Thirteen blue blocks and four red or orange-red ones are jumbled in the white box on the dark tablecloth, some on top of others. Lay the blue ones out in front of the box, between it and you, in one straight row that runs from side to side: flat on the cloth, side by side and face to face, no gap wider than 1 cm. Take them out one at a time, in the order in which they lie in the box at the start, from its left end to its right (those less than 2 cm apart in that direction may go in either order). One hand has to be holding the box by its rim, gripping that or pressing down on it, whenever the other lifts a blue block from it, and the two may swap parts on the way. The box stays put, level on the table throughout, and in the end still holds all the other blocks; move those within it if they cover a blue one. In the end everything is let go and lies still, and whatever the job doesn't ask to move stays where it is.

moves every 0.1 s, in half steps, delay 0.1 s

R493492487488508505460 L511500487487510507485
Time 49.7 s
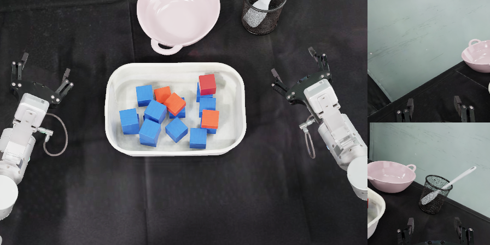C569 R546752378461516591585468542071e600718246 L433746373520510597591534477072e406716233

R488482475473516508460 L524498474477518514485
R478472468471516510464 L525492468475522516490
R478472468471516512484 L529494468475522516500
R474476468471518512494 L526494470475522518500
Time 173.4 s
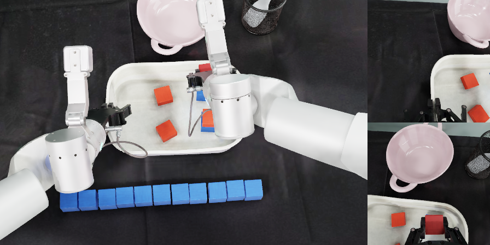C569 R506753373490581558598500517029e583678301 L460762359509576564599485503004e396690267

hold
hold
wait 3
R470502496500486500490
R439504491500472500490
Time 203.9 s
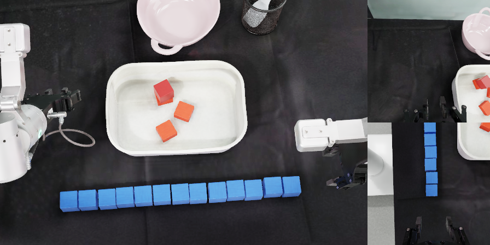C569 R558744324466594498492500600044e626657266 L440742357509576564599485503022e383677255

hold
hold
hold
hold
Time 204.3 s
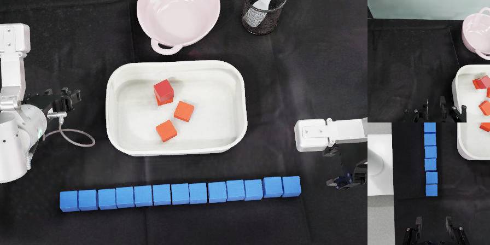C569 R558744324466594498492500600044e626657266 L440742357509576564599485503022e383677255

done
